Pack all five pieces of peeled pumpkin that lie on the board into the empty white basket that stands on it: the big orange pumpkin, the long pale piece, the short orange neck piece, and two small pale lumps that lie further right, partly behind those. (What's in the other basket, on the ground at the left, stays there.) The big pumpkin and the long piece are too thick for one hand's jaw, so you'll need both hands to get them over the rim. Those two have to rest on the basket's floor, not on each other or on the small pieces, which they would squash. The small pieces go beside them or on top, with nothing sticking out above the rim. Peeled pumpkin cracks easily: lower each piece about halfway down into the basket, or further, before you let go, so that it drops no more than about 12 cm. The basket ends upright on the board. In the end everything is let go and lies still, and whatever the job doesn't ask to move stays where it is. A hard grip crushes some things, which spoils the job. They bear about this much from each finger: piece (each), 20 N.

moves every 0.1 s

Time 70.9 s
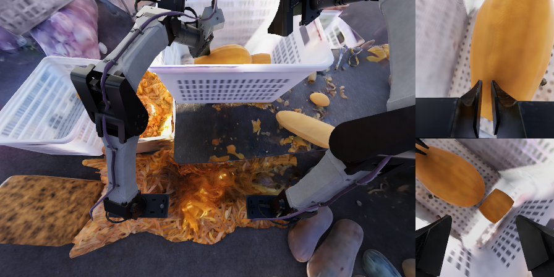C571 R554564361453552572578487561087 L502599377573555541529530409012

R558513484487528496500 L506522506495496502500
R555521487486526496500 L505521506495496502488
R553525489487525495500 L505523503494496503488
R551524491488523495500 L504524501494497503500
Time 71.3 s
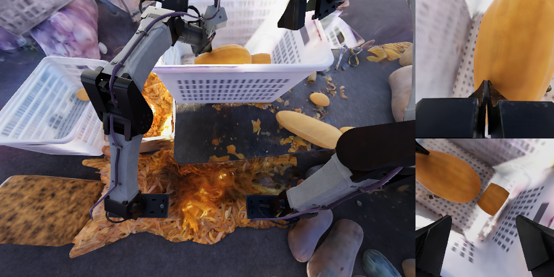C571 R558559358458551575584490554087 L504599380573553542529531410000

R549523491489522495500 L503524500493497503500
R548526492488521495500 L501524499493497503500
R548529493487521495500 L501524499493496503500
R548531493486521495500 L501525498493497503500
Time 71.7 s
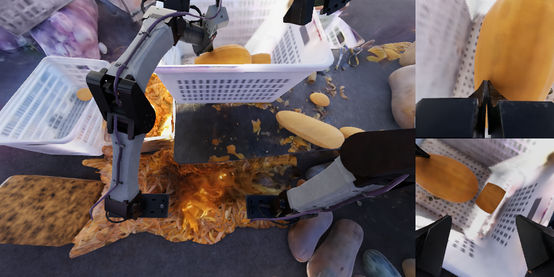C571 R560556356461550577586490550087 L505599381573553542530531410000

R548530493487521495500 L502524499493497503500
R546528494488520495500 L502524499493497503500
R544527495489519494500 L500525498493497503500
R543529496489518494500 L499524496493497503500
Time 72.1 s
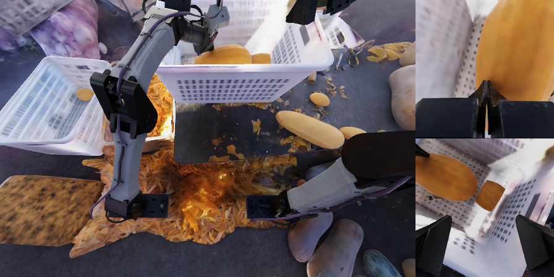C571 R561555355462550578587491548087 L506599381574553542530531410000

R543531497488518494500 L499524496493497503500
R542533498488518494500 L499524496493497503500
R542533498488518494500 L499524496493497503500
R538531499489516494500 L499523496493498503500
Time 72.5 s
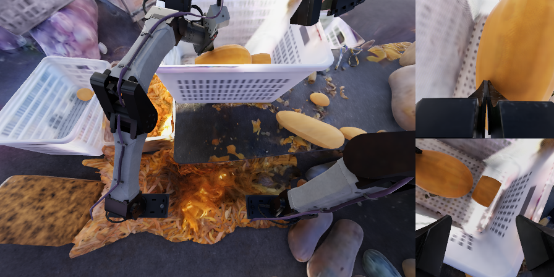C571 R566557355468553578590492543087 L505599382572553544531531410000

R529527499490513495500 L499523496494499503500
R519520501493509495500 L500522495494499502500
R513516503495507496500 L500520495494500502500
R510514504497505497500 L500521494494500502500
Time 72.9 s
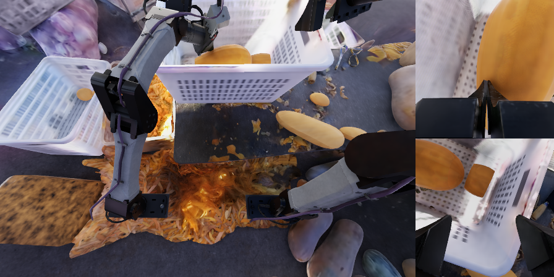C571 R570560353475558577593491536087 L505599382572554544532531411000

R506512505497503498500 L500520494494500502500
R503507505 L500519495495500502500
R501501504 L500519495495500502500
R499494501 L500519495495500502500
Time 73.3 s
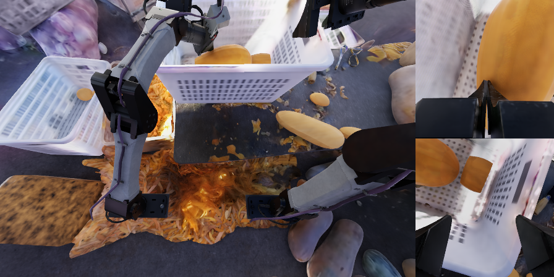C571 R572565354478562575594491534087 L505599382572554544532531411000

R498489500503499500500 L500519495494500502500
R498490500503499500500 L500520494494500502500
R498490500503499500500 L500519495495500502500
R498492500 L500519495495500502500
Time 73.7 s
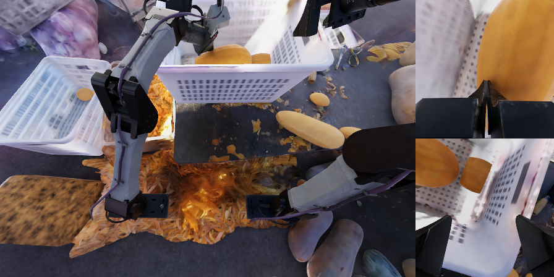C571 R572564355478562576594491534087 L505599382572554545532531411000

R499493499 L500519494495500502500
R499494499 L500519494494500502500
R498495499 L500519494494501502500
R498495499 L500518493494501502500
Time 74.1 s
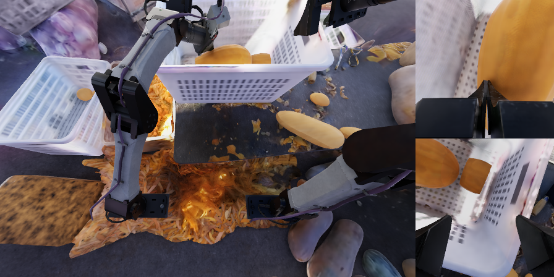C571 R572564355478561576594491534087 L505600383571553545532532411000

R498496499 L500518493494501502500
R499496499 L500518492494501502500
R499497499 L500518492494501502500
R499497499 L500518493494501502500
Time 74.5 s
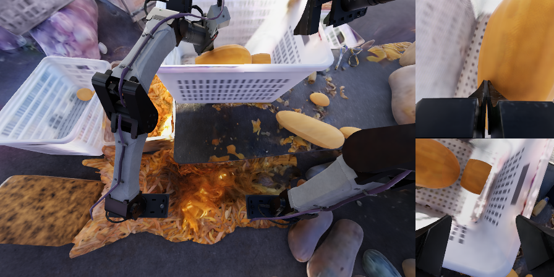C571 R572563355478561576593491535087 L505600383571553545532532411000

R499497499 L500518492494501502500
R499497499 L500517493494501502500
R500497499 L502519489493501501500
R500497499 L503520486492501501500
R500498499 L504522483490502500500
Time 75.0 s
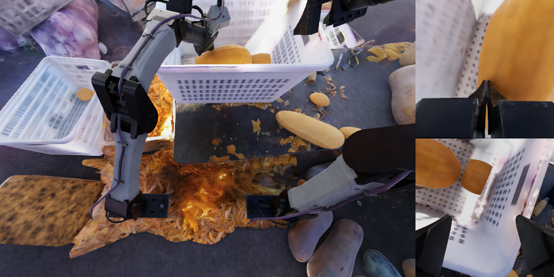C571 R571563355477561576593491535087 L506600383572553546533533411000

R500498499 L505523478488502500500
L505523473485502499500
L505523469481502498500
L505522464475501496500
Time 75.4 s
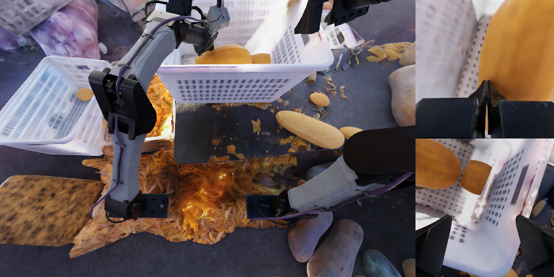C571 R571562354477560577593491535087 L506600383572552547533533412000

L505521458469499493500
R500502501 L506521452464497491500
L507520447460497489500
L508519440456498488500
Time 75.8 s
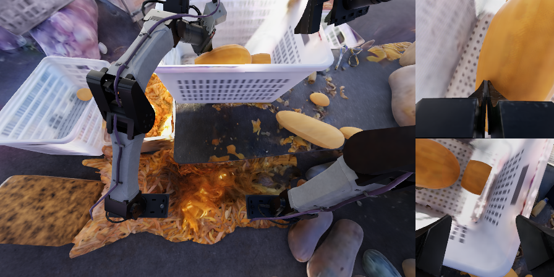C571 R571562354477560577593491535087 L504600383572552547541523412000

L510518434453500487500
L514517430452501486500
L514518428451502486500
L515519429450502486500
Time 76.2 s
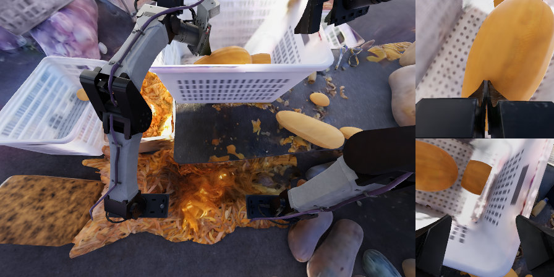C571 R571562354477560577593491535087 L502600375576553538548493413000

L515521432451502486500
L514521438453501488500
L513520447458500489500
L508523454460499492500
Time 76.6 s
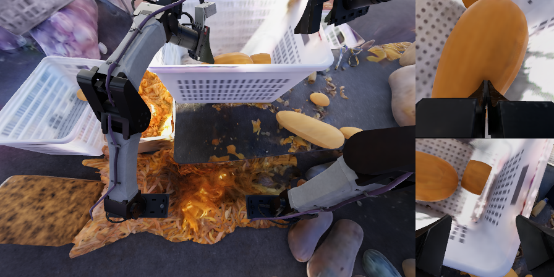C571 R571562354477560577593491535087 L506599363584551519544457421000

L504525459462499494500
L498524470469498497500
L491522485478496500500
L488509499491495501500
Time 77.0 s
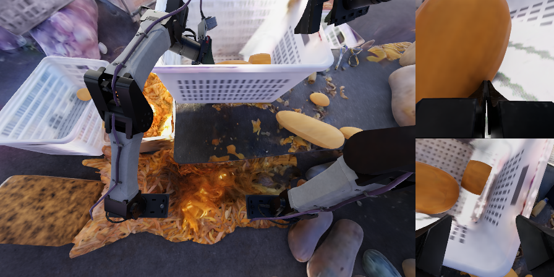C571 R571562354477560577593491535087 L509602351588547501538430440000

L486496509501495502500
L483484513508496501500
L481472515512496501500
L478461517518495500500
